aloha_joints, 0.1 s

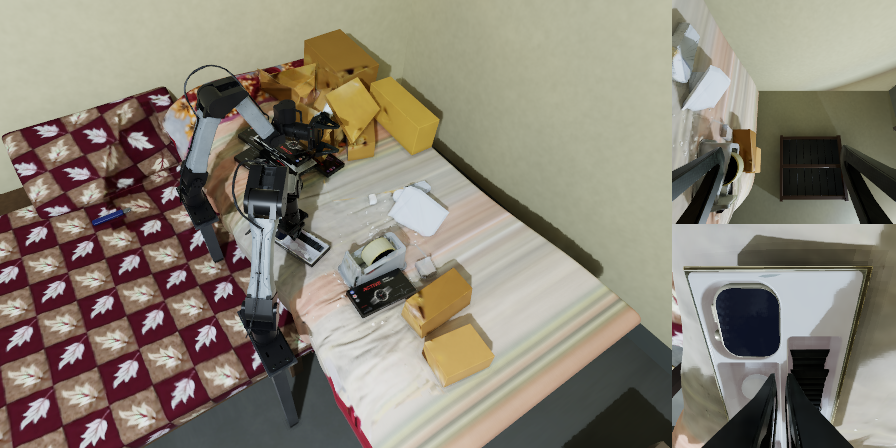R joints 53 132 83 -43 2 -57, 241 36 46, 1 -3 -100, 94 34 0, 11. L joints 3 119 54 63 51 -89, 492 176 265, 67 -74 -2, 2 -1 100, 98. Camera -81 -777 1150, 33 55 -77, 86 -52 0
[0.051, 2.071, 0.940, 1.102, 0.892, -1.558, 1.00, 0.931, 2.305, 1.452, -0.742, 0.027, -0.991, 0.11]

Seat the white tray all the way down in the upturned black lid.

[0.051, 2.071, 0.940, 1.102, 0.892, -1.558, 1.00, 0.933, 2.295, 1.448, -0.730, 0.033, -0.980, 0.22]
